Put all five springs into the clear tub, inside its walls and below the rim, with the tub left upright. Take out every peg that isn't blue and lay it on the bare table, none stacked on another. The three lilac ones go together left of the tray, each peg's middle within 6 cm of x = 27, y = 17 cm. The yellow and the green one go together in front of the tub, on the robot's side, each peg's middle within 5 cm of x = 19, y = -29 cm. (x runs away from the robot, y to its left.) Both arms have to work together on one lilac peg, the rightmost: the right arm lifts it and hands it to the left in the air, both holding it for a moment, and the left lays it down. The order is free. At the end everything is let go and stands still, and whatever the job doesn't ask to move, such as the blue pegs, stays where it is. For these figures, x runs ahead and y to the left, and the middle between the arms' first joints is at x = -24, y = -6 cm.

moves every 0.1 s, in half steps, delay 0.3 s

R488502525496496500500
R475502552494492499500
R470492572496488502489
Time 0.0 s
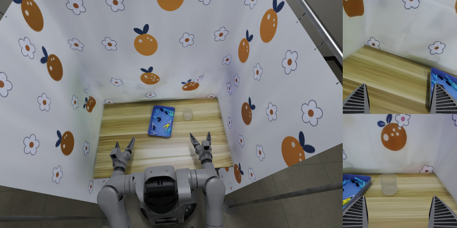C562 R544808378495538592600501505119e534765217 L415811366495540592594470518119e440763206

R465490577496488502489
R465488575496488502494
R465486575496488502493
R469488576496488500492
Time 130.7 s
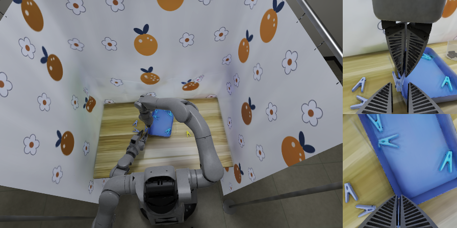C562 R452828399501600499584499446003e521708364 L445825388524546585596500473029e394786236

R508504501
R506502501
R504502500
hold
hold
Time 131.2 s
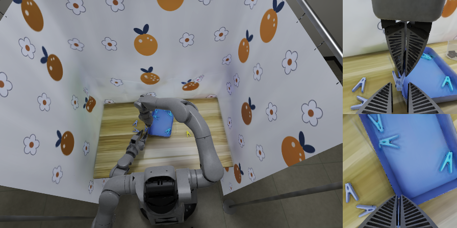C562 R452827400501600499584499446003e521708364 L445825388524546585596500473029e394786236

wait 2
L501506508
L504510518
L506510523
L504508524
L502506518
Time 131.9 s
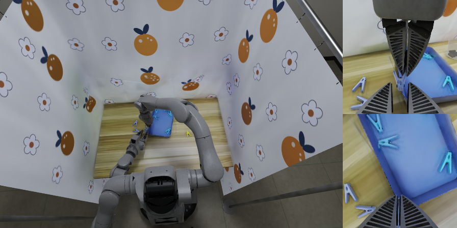C562 R452828400501600499584498446003e521708364 L445826389524547585596500472029e394786238

L503504514
L501502508500500500480
L500500504500500500480
L500500500500500500491
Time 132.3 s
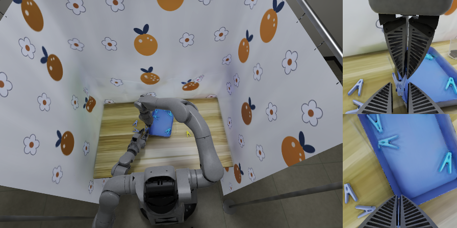C562 R452828400501600499584498446003e521708364 L447828393525547585596500472029e394789242

L500500500500500500493
L498500500500500500493
L498500500500500500493
hold
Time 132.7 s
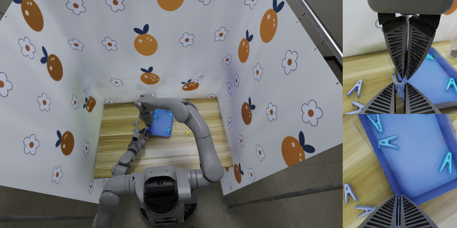C562 R452828400501600499584498446003e521708364 L447828394525547585596500472017e394789243

hold
hold
hold
R500500500500500500514
R500500500500500500510
R500500500500500500508
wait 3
R500490500
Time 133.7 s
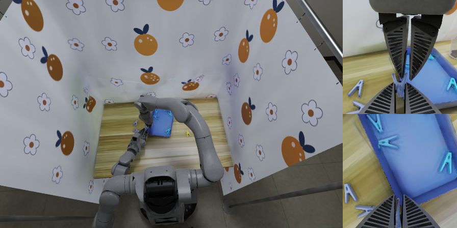C562 R452828400501600499584498446012e521708364 L446828394524547585596500472017e394789243

R500480500
R498474502
R494474499e497474492
R494478497e497474492
R494482501
R492484501
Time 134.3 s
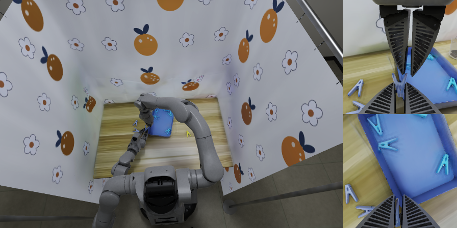C562 R453825400502600499584498446012e521707363 L446828394525547585596500472017e394789242

R494486499
R494484497
R494486497
R494490496
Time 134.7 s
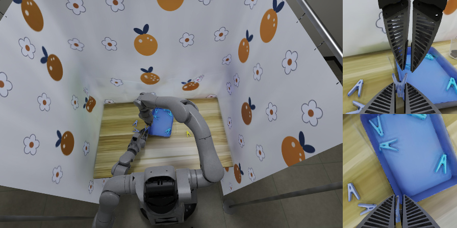C562 R453822400502600500584498446012e520704362 L446828394525547585596500472017e394789242

R494492496
R492494495
R492494497
R492494497
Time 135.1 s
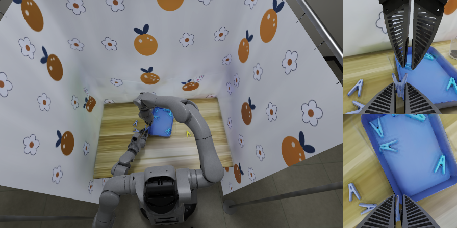C562 R453821400502600500584498446012e521703362 L446828394525547585596500472017e394789242

R494496497
R496498500
hold
hold
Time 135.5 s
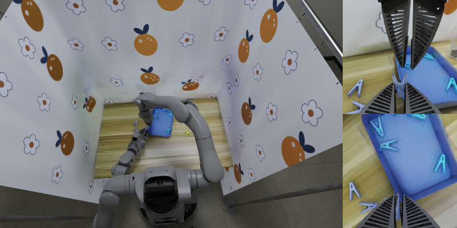C562 R453821400502600499584498446012e521703362 L446828394525547585596500472017e394789242

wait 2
R508494501500500500504 L473500506500496500490
R514490501500500500504 L447502511500494500490
R520486502500500500509 L433506514500492500490
R520486504500500500508 L433508512500492498490
R520488506502500500505 L435508512500492498490
